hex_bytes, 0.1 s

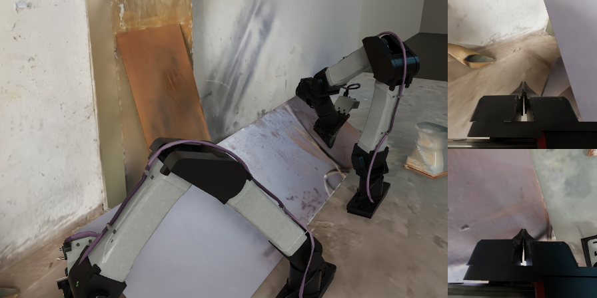R 341 561 1368, 44 78 45, 61 11 -78, 0. L -276 577 688, -46 13 88, 89 -2 46, 0. Camera 631, -1 39 92, 100 1 0

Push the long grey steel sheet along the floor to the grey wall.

8157F980E7FF8067F3FFF7FE80D801800800800FFF
